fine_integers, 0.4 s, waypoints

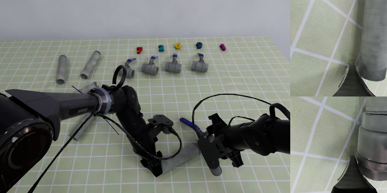R 271 -157 24, 40 15 -90, 82 38 43, 43. L 198 21 27, -46 -34 -82, -75 -34 56, 42. Camera 32 38 551, 62 0 -78, -2 -100 -2
27113,-15747,2384,15314,23785,5111,4266,19834,2055,2693,21811,-13447,-2932,4204

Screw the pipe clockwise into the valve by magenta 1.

27122,-15755,2396,15343,23766,5131,3048,19783,1974,2768,21355,-13273,-3239,4088
